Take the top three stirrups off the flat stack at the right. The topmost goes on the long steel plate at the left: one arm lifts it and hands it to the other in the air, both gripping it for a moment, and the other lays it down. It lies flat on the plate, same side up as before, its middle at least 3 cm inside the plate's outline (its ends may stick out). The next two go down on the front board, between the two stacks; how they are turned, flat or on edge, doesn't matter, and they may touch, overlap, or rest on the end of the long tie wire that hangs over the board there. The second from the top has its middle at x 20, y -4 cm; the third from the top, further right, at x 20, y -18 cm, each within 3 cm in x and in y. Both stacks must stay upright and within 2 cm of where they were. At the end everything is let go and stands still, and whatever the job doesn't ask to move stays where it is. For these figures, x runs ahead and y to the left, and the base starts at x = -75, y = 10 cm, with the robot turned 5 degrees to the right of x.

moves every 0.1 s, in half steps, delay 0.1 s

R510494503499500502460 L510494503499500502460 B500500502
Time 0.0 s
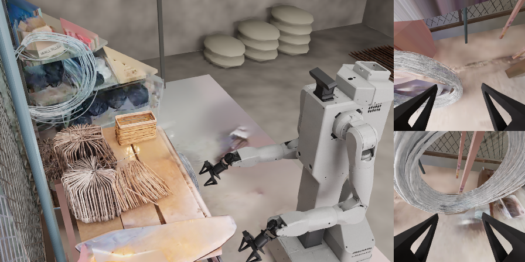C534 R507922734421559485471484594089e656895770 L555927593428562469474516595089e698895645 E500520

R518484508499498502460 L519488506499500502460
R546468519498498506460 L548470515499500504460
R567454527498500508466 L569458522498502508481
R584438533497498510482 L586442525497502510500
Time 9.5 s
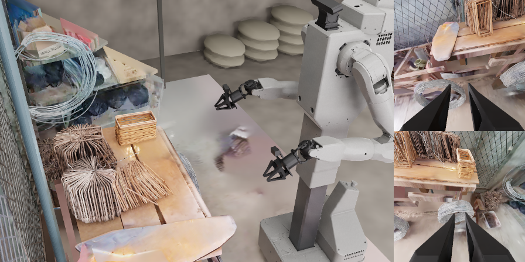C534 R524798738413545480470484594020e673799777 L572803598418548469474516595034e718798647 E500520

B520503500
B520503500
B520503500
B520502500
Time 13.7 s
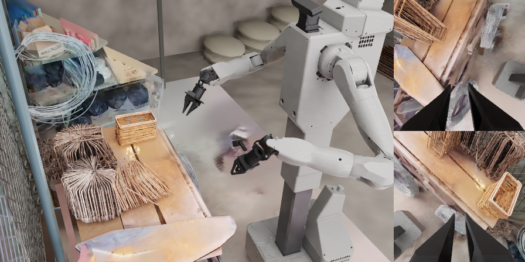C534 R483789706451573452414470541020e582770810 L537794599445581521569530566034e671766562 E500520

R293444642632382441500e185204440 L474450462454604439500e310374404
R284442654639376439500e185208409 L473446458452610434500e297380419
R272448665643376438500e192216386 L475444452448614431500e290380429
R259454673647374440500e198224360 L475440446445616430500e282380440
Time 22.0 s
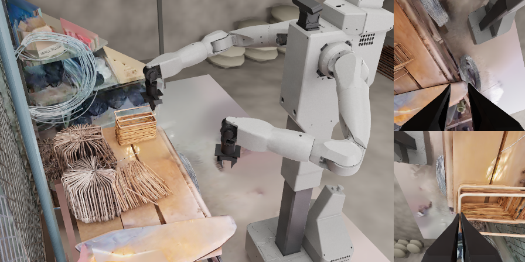C534 R442793724501600500408501460005e531729784 L530784595501599514599500489034e630739548 E500520

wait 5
R502490492500494500496 L492494506500504500500
R504480487500490500496 L482490509498510499500
R510462469500474500496 L457480524497522501500
R512450456500462500496 L434468538498532506500e424470516
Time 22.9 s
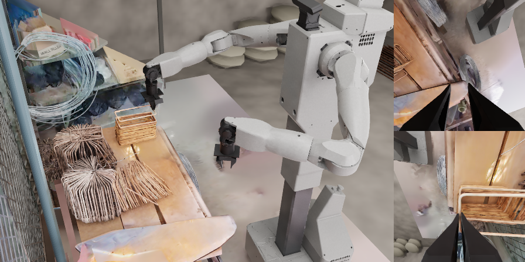C534 R443790722501600500411501454005e530727784 L528784596504599513598498482034e625739550 E500520

R516450442499452502496 L410456551498542508500e400458523
R519456435499448502496e486468485 L397446553496550507500e387452531
R524474430499446502496e485472481 L380436554495556509500e375450544
R522482429497446501496 L374430567495558509500e369446555
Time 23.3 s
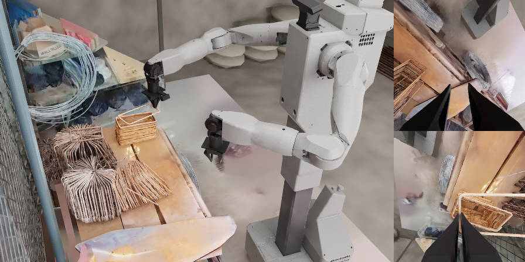C534 R447783712502600502433502426005e528724781 L514779603505599510590500456034e610734555 E500520

R518486430497446501496 L377434570495558509500e374444561
R521492433500446500496 L382438568496556507500e383442566
R524494432500446500496 L390440564496552507500
R525494428500444500496e485478468 L395442559496550507500
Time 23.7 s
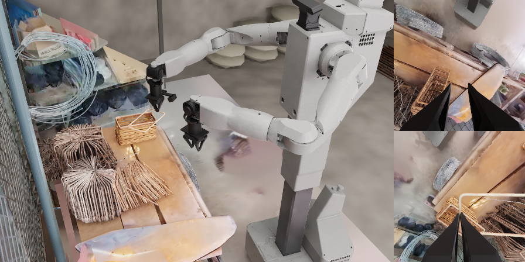C534 R451781701501600501461501408005e526722777 L495771613504600505569501428034e591726564 E500520

R524492430499444502496e485474468 L409456557496546507500e417440564
R520484431497446501496 L421472557496540505500e428436561
R517482432497450501496 L436488551497536503500
R519490439500454500496 L444486543496528505500
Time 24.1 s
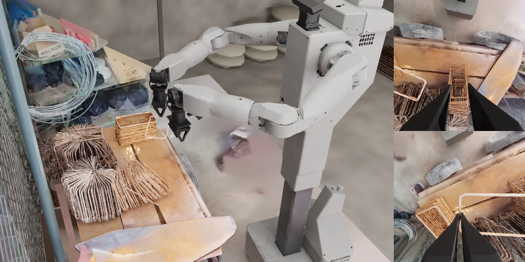C534 R455780689501600500499500400005e524719772 L479767623503600501543500410034e576718576 E500520

R520496452500462500496e489476474 L468510542499520504500e471468533
R515498459498470499496e490474478 L484528539499514502500e479468521
R504488474499480502496 L491518520497510501500
R500484481499488502496 L490498512499506502500
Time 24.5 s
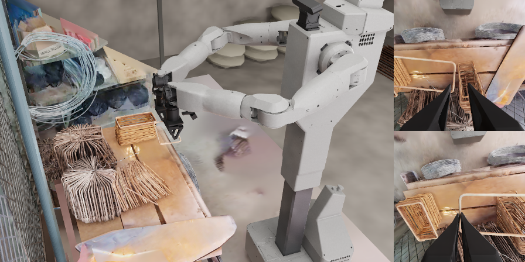C534 R459781680502600501523500403005e522717766 L473771631501600500531499405034e570713583 E500520

R501492490500494500496 L494494506
R501500496 L495494503e496482501
L498496499e498482499
L498492499
